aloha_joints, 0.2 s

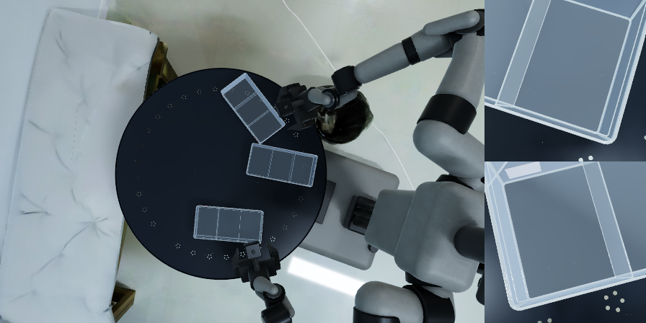R joints -15 82 -47 -128 47 23 -2, 364 -202 80, 44 40 -81, 67 -74 0, 89. L joints -12 93 -47 -131 35 13 -16, 318 217 83, 31 -49 -81, -84 -54 0, 89. Camera 419 40 1216, 2 -5 -100, -94 -34 0
[-0.205, 1.629, -0.819, -2.286, 0.619, 0.224, -0.272, 0.99, -0.260, 1.429, -0.817, -2.235, 0.822, 0.405, -0.032, 0.99]

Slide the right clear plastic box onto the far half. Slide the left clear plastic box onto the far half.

[-0.185, 1.594, -0.814, -2.253, 0.595, 0.223, -0.273, 1.00, -0.245, 1.403, -0.819, -2.202, 0.797, 0.393, -0.038, 0.99]
